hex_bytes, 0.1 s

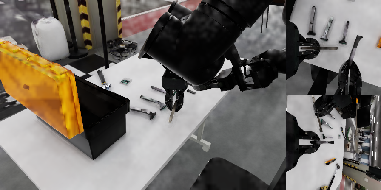R 222 476 758, -68 51 52, 58 -5 81, 15. L 118 503 647, 8 99 10, 94 -4 -33, 12. Camera 544, 0 57 82, 100 0 0

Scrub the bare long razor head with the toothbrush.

7747F48458077F3822FFF8047E584B805808801FFF
